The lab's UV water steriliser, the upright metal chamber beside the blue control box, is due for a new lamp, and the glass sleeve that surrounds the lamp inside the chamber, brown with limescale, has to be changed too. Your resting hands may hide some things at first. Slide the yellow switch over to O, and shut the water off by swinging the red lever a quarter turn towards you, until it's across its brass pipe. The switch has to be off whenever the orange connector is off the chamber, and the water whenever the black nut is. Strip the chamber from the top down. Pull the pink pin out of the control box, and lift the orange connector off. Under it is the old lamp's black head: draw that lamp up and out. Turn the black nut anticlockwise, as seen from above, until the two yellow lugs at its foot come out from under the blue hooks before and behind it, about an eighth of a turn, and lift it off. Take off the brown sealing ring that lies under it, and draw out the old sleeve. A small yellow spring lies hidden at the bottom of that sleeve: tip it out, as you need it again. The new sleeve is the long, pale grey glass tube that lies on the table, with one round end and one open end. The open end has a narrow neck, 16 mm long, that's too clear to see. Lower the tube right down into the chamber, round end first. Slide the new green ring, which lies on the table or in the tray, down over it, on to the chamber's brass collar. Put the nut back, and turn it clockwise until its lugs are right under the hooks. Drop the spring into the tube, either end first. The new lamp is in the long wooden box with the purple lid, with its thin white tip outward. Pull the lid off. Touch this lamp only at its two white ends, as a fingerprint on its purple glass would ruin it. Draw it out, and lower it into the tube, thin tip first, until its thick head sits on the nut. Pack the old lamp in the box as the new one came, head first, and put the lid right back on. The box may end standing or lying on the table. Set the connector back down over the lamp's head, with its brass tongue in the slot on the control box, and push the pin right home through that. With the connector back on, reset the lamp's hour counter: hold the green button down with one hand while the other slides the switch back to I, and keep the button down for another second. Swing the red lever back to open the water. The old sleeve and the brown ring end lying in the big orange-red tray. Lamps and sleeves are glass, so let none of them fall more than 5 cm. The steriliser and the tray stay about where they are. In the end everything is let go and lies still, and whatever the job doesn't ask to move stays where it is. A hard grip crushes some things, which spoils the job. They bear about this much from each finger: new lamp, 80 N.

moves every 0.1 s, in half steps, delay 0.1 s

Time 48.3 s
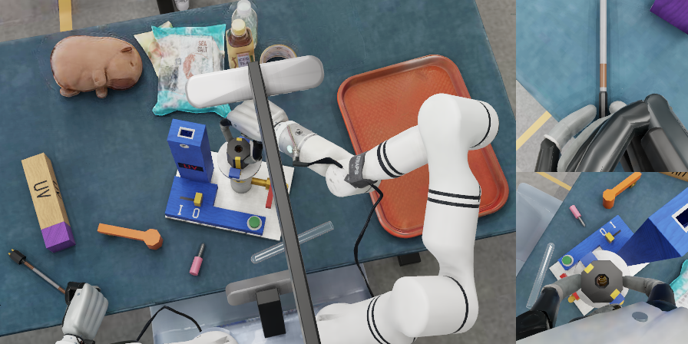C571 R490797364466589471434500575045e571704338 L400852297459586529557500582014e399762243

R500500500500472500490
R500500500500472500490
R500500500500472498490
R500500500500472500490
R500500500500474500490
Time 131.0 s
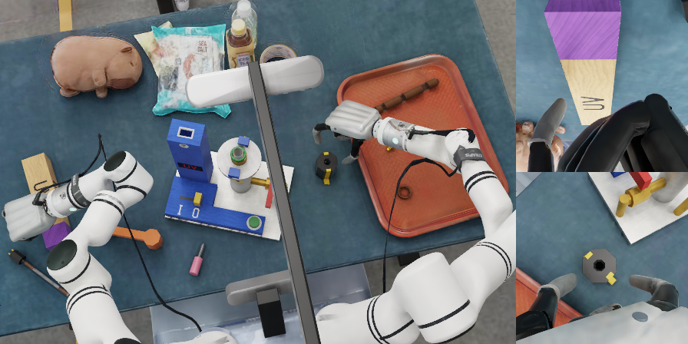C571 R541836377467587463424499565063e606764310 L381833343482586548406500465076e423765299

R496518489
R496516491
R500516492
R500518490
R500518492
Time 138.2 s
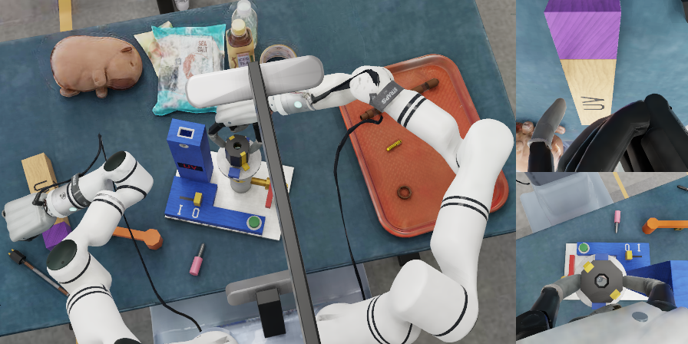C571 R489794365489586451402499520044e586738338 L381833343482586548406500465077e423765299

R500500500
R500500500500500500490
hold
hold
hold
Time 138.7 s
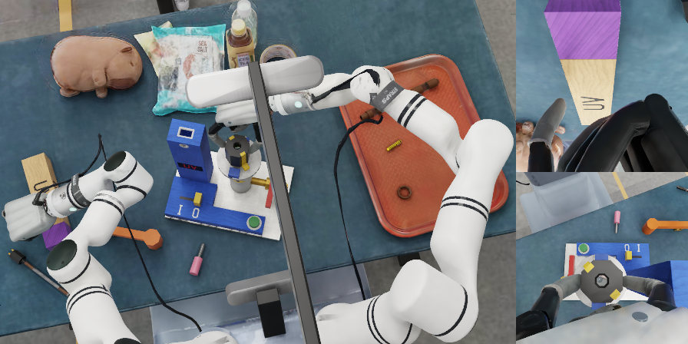C571 R489794365488586451402498520044e586738338 L381833343482586548406500465077e423765299

hold
R504498501
R506492501504500501490
R504498501
R504506503
R504512503
R502514502
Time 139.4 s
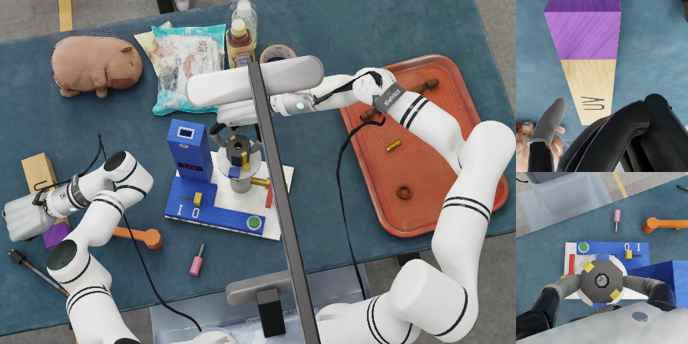C571 R489794365488587452402497520044e587739337 L381833343482586548406500465077e423765299

R500514500
R502514500
R502512502
R502512502
R502508500
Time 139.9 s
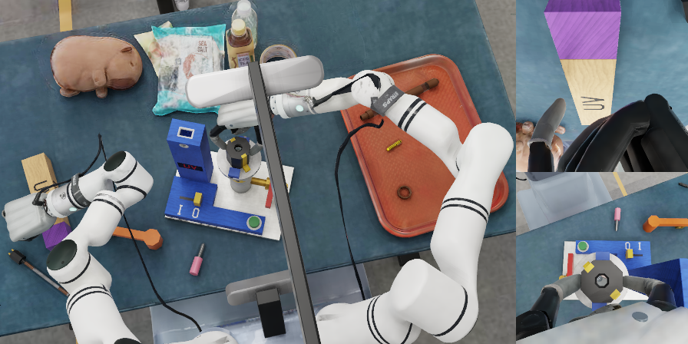C571 R489797365488587452402497520045e587741337 L381833343482586548406500465077e423765299

R502504500
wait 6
R502504500500512500490
R502504500500524500490
R502504500502526498490
R502504500502526498490
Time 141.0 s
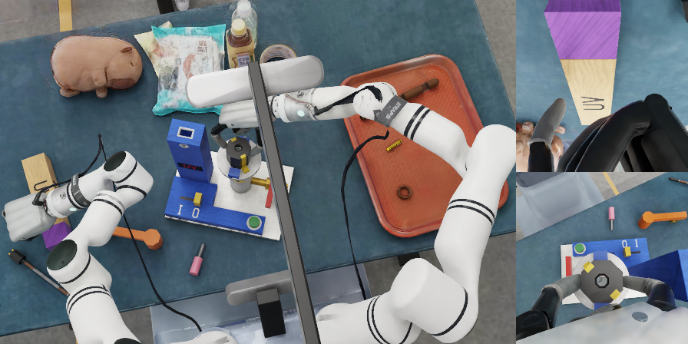C571 R489798365482586453405497532045e590738336 L381833343482586548406500465077e423765299

R502504500502526498490
R502504500502526498490
R502504500504526499490
R502504500504526499490
R504502499502526498490
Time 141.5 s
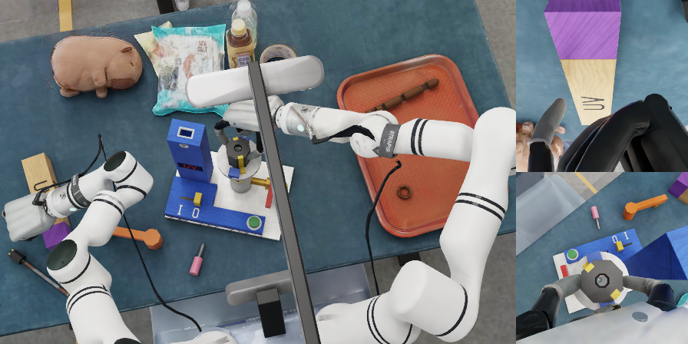C571 R489798365470586460417497556045e588719337 L381833343482586548406500465077e423765299

R504502499500528498490
R502502500500528498490
R502502498500528498490
R502502498498528498490
R502502498498528500490
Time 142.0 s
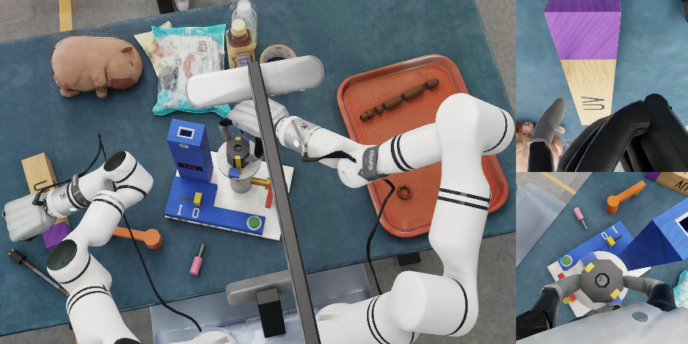C571 R490798365462587468432497573045e576708338 L381833343482586548406500465077e423765299

R502502498500528500490
R502502498500528500490
R502502498498516498490
hold
hold
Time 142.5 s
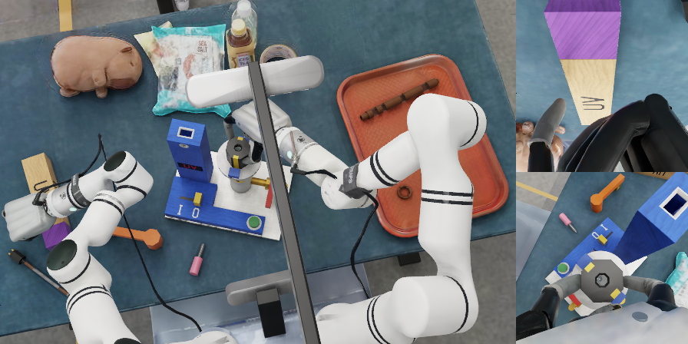C571 R490798365457587476447497585045e567707340 L381833343482586548406500465077e423765299

hold
hold
R502502498500500500530
R500502498500500500530
R500502500500500500525
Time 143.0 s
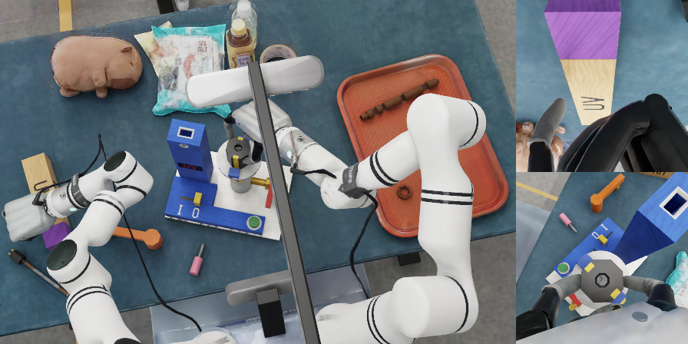C571 R490798365457587475447498585059e567707339 L381833343482586548406500465077e423765299

R498498502500500500508
R498498502500500500505
hold
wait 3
R513478507
R526458513
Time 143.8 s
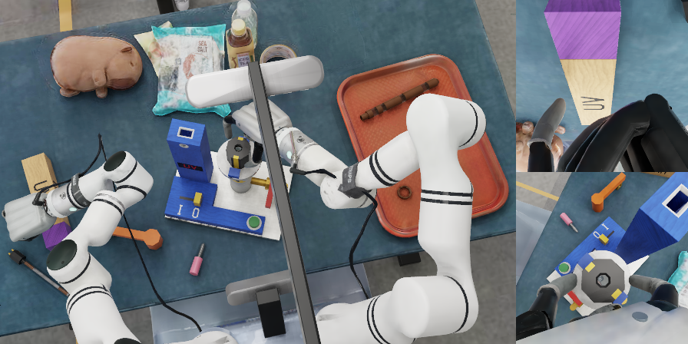C571 R491798365457587475447498585062e567706339 L381833343482586548406500465077e423765299

R547478521505502495477
R561510520506500489477
R566526517505500485488
R566530519507500485486
R564534517507500485485
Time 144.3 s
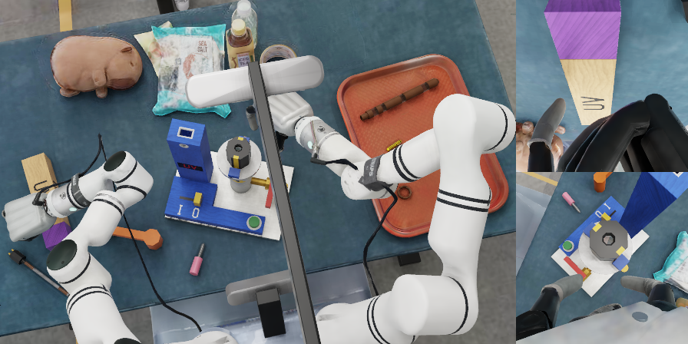C571 R504797371465592480446498584036e575702336 L381833343482586548406500465077e423765299

R566538517507500485495
R545526511506500491500
R547526511506500491500
R555530513507500487500
R566538515507500485500e512514500
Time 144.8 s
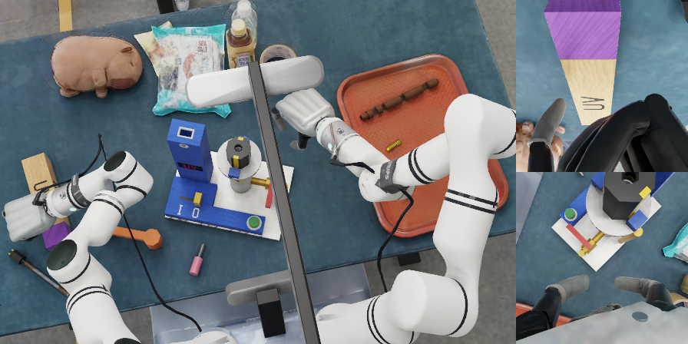C571 R518804375476596486446498584028e580705336 L381833343482586548406500465077e423765299

R545526509504500491500
R547526507504500489500
R555530511507500487500
R569538514509500485500
R547526507506500489500
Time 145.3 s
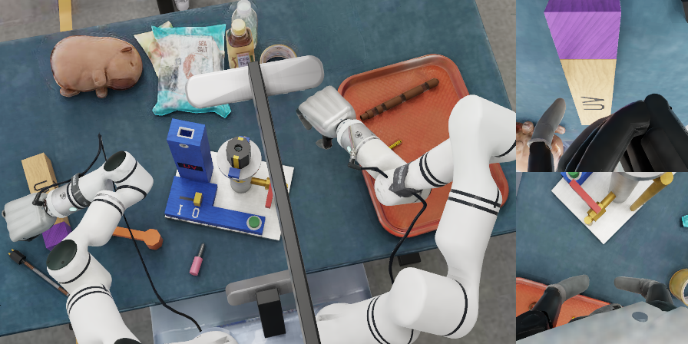C571 R532811378486599493445498584028e583709337 L381833343482586548406500465077e423765299

R546526507504500489500
R555530511507500487500
R569538512509502485500
R546526505506500491500
R546526507504500491500
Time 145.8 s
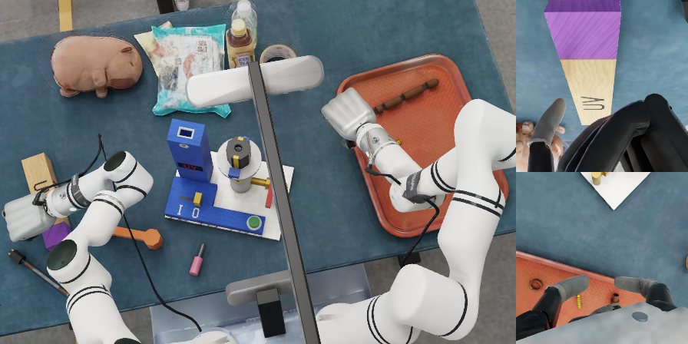C571 R543817381496600499445499584028e587714337 L381833343482586548406500465077e423765299

R555530511507500487500
R569536510509502485500
R546526505506500491500
R546526507506500491500
R553530510507500487500
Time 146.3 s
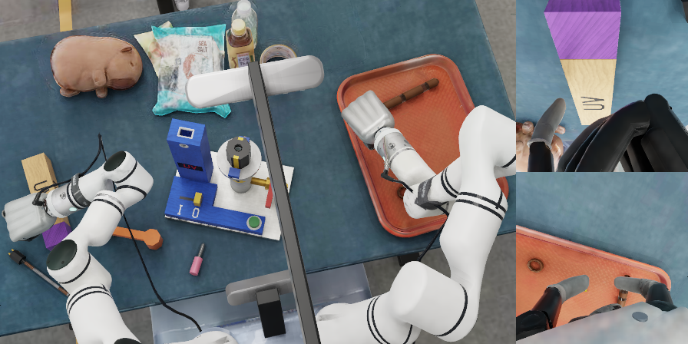C571 R556823383505600505445499584028e590720336 L381833343482586548406500465077e423765299

R569538510507500485500
R546526505506500489500
R546526505506500489500
R551530508506500489500
R564534509507500487500
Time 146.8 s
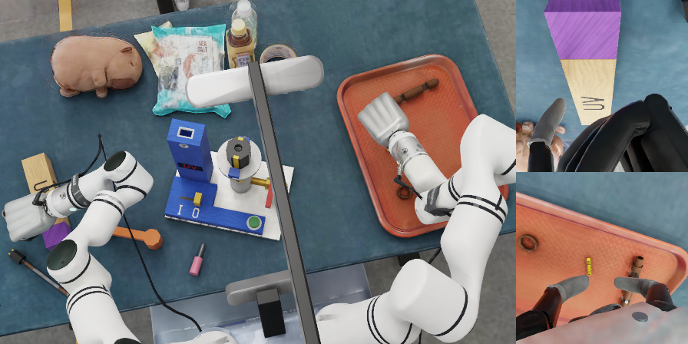C571 R571830387517598513445499583028e593728335 L381833343482586548406500465077e423765299

R546526505506500491500
R536522503504500493500
R530518504504500493500
R526516501503500495500
R520514500503500496500
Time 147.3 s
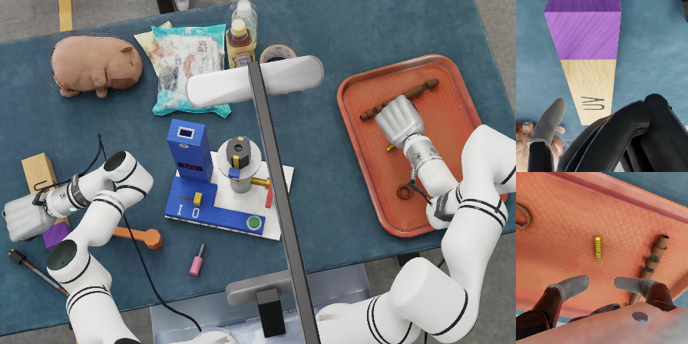C571 R579835389524596517445499583028e595734334 L381833343482586548406500465077e423765299

R516512499501500496500
R515510499
R515510499501500496500
R515512497
R513512498500500498500
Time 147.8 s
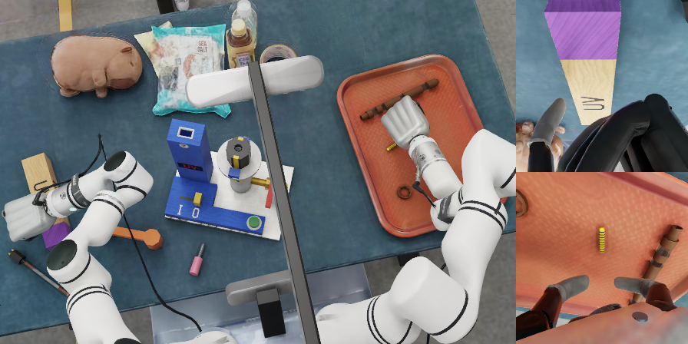C571 R583837390527594519444499583028e596736333 L381833343482586548406500465077e423765299

R511508498
R503506496
R501504496
R501504496
R501504496
R501504496
R501502496
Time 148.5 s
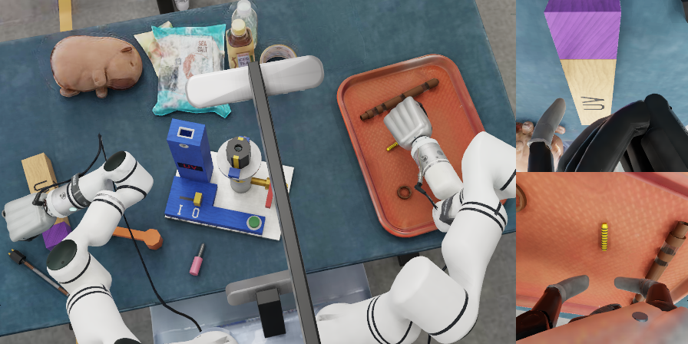C571 R585838390528594519444499583028e596738333 L381833343482586548406500465077e423765299

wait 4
R485510493
R472522486
R459530480
R461528482
R474518489
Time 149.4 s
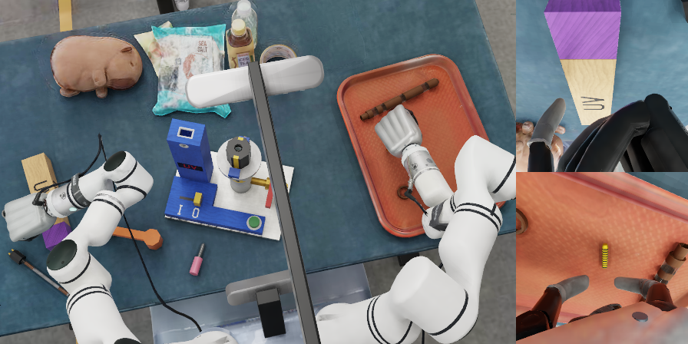C571 R579842386528594519444500583028e594742333 L381833343482586548406500465077e423765299

R483518495
R488520498
R487524495
R494512499
R502510502
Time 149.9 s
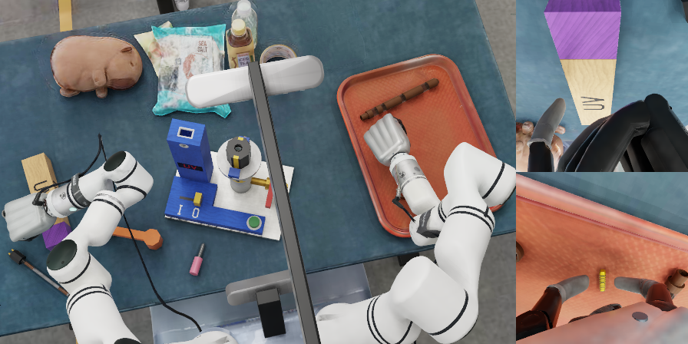C571 R575848384527594518444500583028e592748333 L381833343482586548406500465077e423765299

R505510505
R503514505
R503514505
R504512503
R502508500500500498490
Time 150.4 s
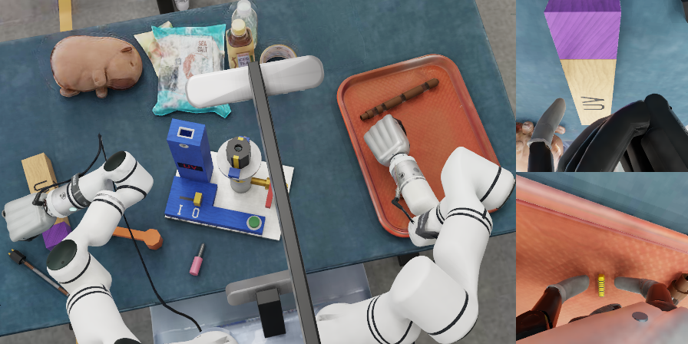C571 R576851385528594519444500583028e591751332 L381833343482586548406500465077e423765299

R500506500500500498490
R502506500500500500488
R504506503500502500493
R502506500500500498488
R500504500500500500492
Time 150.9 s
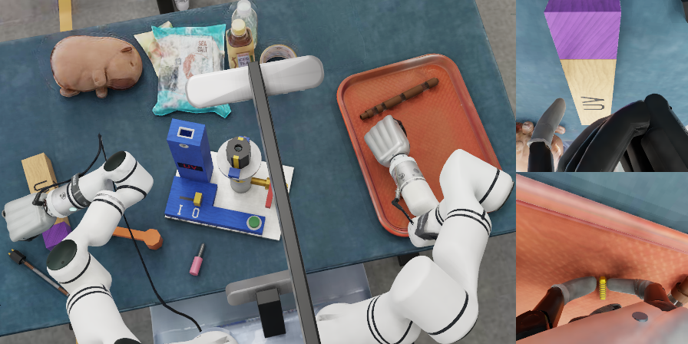C571 R576852385528594519445499583009e591752331 L381833343482586548406500465077e423765299

hold
hold
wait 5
R498474498
R495450497498500502498
R467428502489496512498
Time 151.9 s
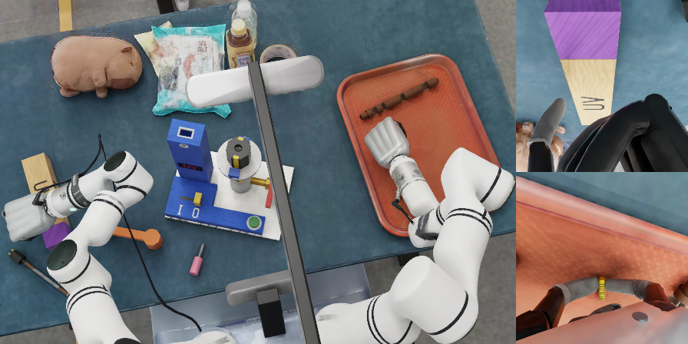C571 R576848384527595517444501583006e592746332 L381833343482586548406500465077e423765299

R444424497482494521498
R428428492477492524498
R427436490475490524498
R427438490477490524498
R429440490477490524498
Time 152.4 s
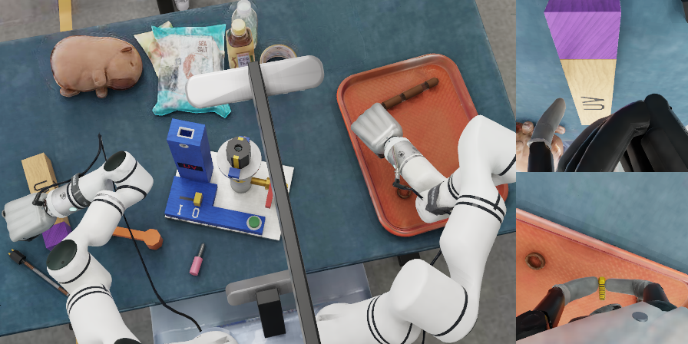C571 R561834381508600499440506580006e592726336 L381833343482586548406500465077e423765299

R429442488477490524498
R430440492477490524498
R429440490477490524498
R432440493479488522498
R430442492479488522498
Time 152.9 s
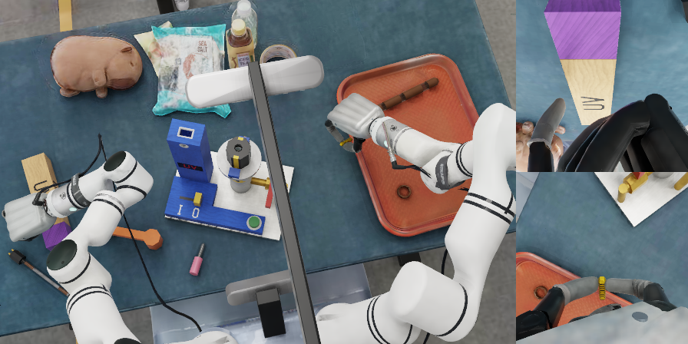C571 R543820376484595474434509575006e592711333 L381833343482586548406500465077e423765299

R432442493481488523498
R430442492481488523498
R431444490481486523498
R429444488481486523498
R430448484479486522498
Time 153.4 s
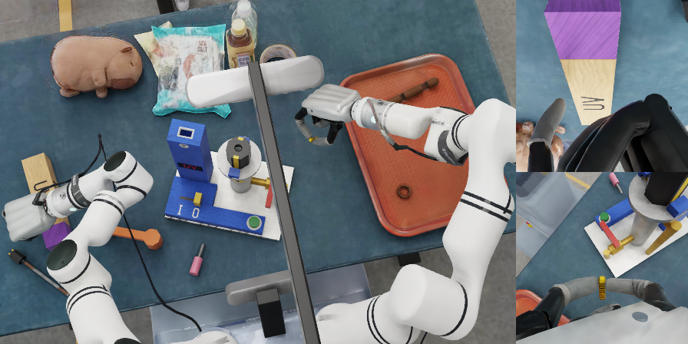C571 R525806373466581452427509568006e588707334 L381833343482586548406500465077e423765299

R426448483479488524498
R426448483478488526498
R424448481478488526498
R425450479478488526498
R423450479477488526498
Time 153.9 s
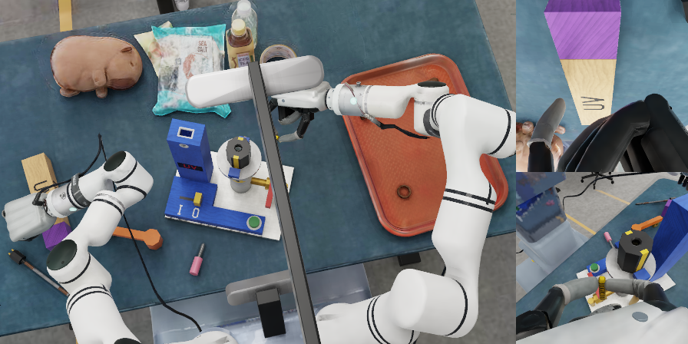C571 R505792368453556432420506560006e578710338 L381833343482586548406500465077e423765299

R423452477477488526498
R444472483484492519498
R465490489492494511498
R479496494496496507498
R481494494496496507498
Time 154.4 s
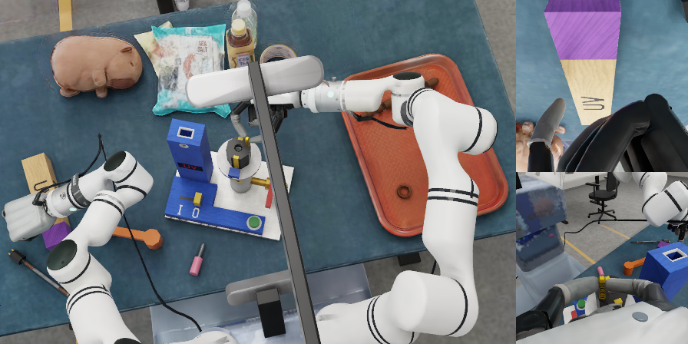C571 R494787365450540423417503555006e573716341 L381833343482586548406500465078e423765299

R483492495495498507498
R485494495495498505498
R483494495496498507498
R489494496
R495494497
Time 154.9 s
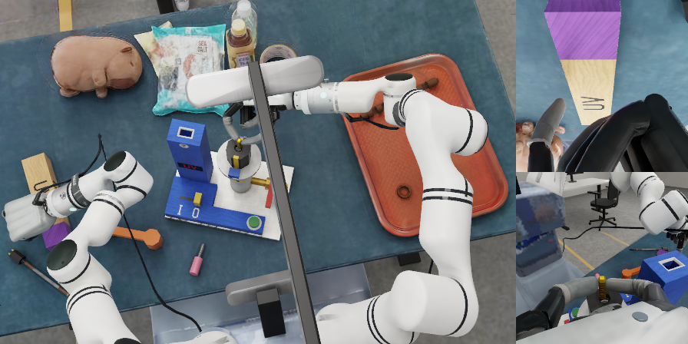C571 R490787364450535421416501554006e571720342 L381833343482586548406500465078e423765299

R498494500
R498494500
R498494500
R498494500
R498496500
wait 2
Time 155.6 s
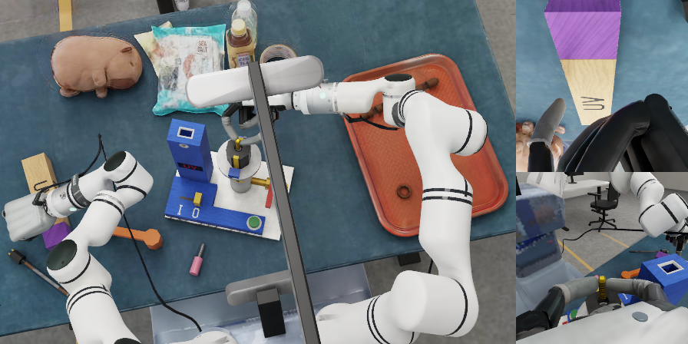C571 R489786364450534421416500554006e571720342 L381833343482586548406500465078e423765299

hold
R500506500501500496498
R500512502501500494498
R500512502501500494498
R500514500
R500518498
R500518498
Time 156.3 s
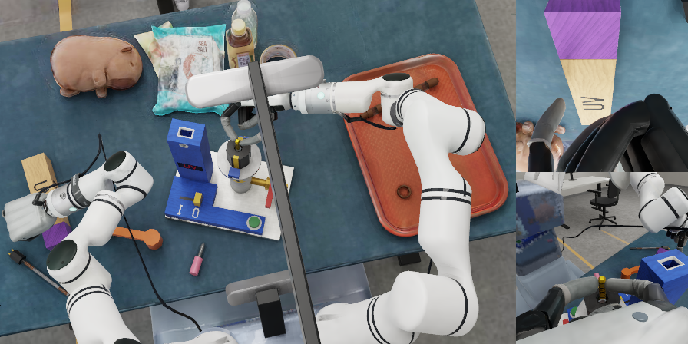C571 R489788364450536421416502554006e570720342 L381833343482586548406500465078e423765299

R502516498
R502516500
R502516500
R502516498
R502514498
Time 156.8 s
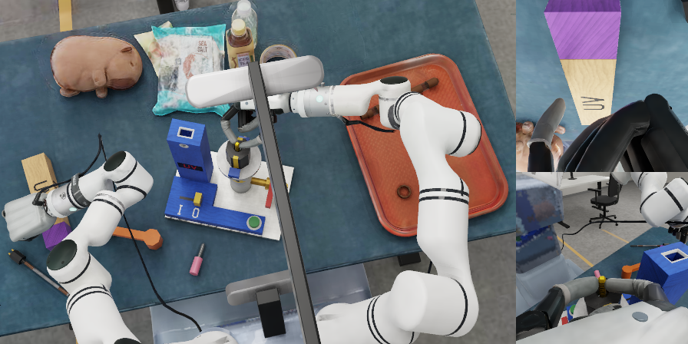C571 R489792364451536421416502554006e570723343 L381833343482586548406500465078e423765299

R502510498
R502506500
R502504500
R502504500
R502504498
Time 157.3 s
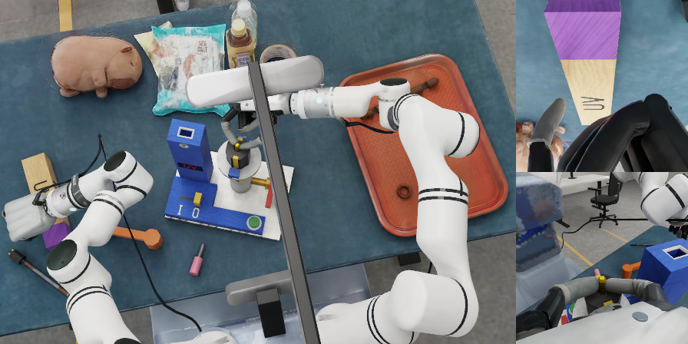C571 R489793364451536421416502554006e569724343 L381833343482586548406500465078e424765299

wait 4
R500500500500500500524 L512514490
R500500500500500500524 L524526480
R500500500500500500515 L529540477
R500500500500500500506 L524540482
L514528489
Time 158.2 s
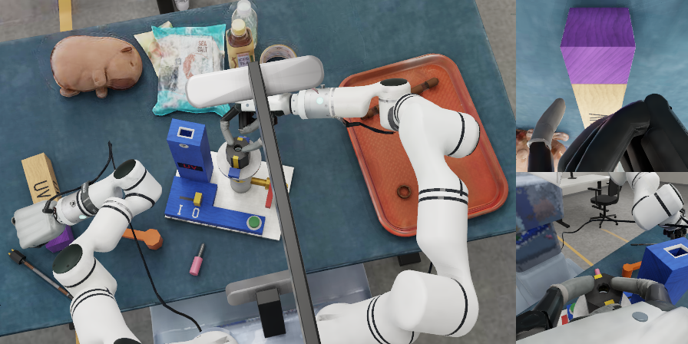C571 R489793364451536421416502554019e569724343 L386839340482586548407500464078e426768298

R506496509 L504524501
R511492516 L496522509
R513492519 L500522512
R509494514 L499512506500500500472
R508496512 L502504502500498500472e502490511
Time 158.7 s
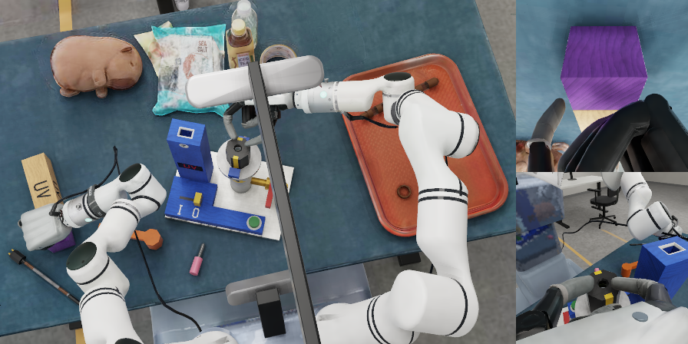C571 R491792367450536421416502554019e569725343 L386844341481586548406499465068e430770299

R508496512 L502500502500498500487e498488510
R508496512 L499498504
R508496512 L497498504
R508496510
R505498505 L500502500500500500460
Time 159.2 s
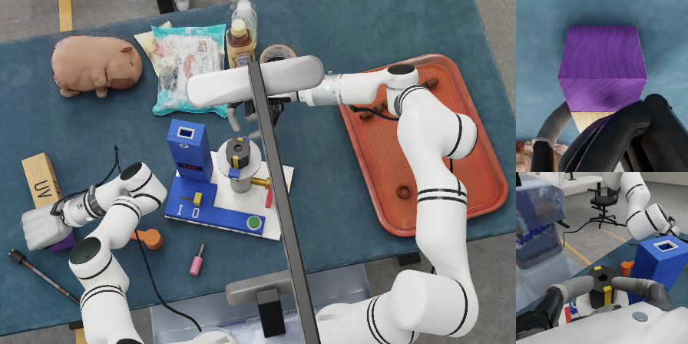C571 R493790370450536421416502554019e569726343 L386844341481586548407499464053e431768301

L500500500500500500460
L500500500500500500460
L500500500500500500460
L500500500500500500460
hold
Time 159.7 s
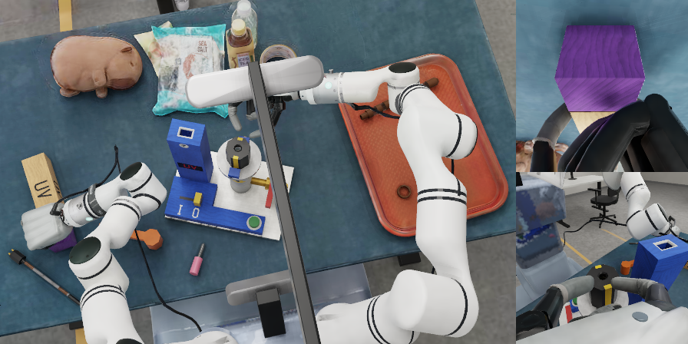C571 R493790371451536421416502554019e569726343 L386844341481586548407499464051e430768301

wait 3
L500472500
L500444500
L497432505492508509490
L502438511483518513490
L509458518478524516490
L506470522480524520490
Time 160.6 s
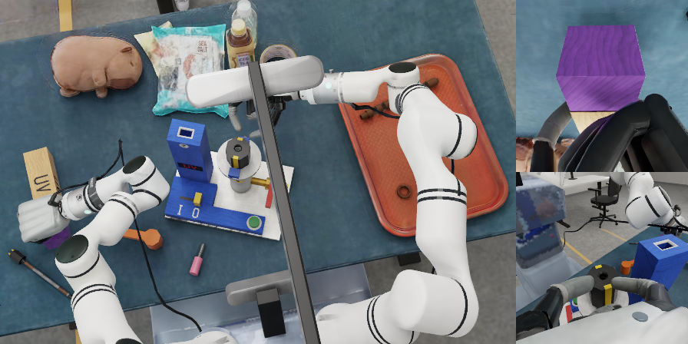C571 R493790371451536421416502554019e569726343 L387832342481590540404491475051e428765302

L508478520478524520490
L510480520476526520490
L510478520478526520490
L510478520478526520490
L510476520476526520490e522492513
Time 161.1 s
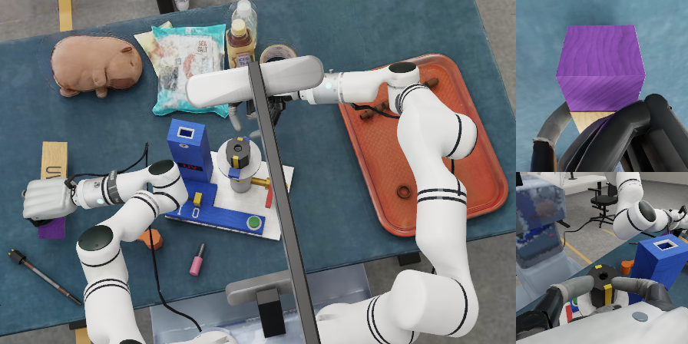C571 R493790371451536421416502554019e569726343 L390829346475593526403475498051e434765305

L510476520476526520490e520492512
L510474520478526520490
L510474520478526518490
L512474521476526518490
L510474520478526520490
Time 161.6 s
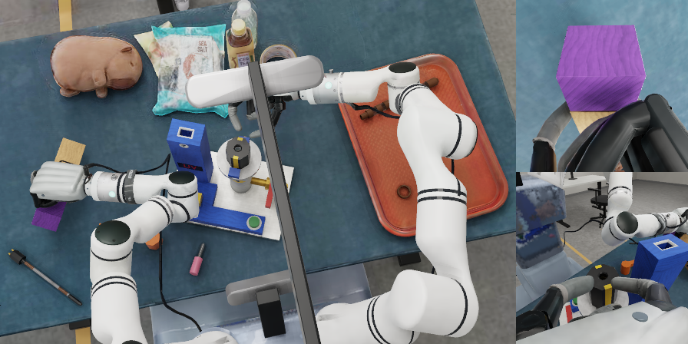C571 R493790371451536421416502554020e569726343 L393824350465593512411463526051e438764307

L510472520478526520490
L513474519478526520490
L510472520478526520490
L510472520478526520490
L510472520478526518490
